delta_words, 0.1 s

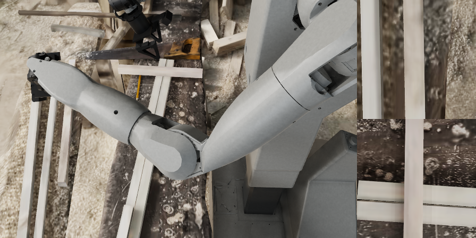R -71 886 1052, 49 87 -5, -7 -1 -100, 88. L -366 909 857, -4 91 42, 99 -1 11, 89. Camera 1024, 0 77 64, 100 0 0

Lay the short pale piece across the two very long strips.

R right 2 down 2 away 1 tipaway 1 open 2 L right 0 open 1
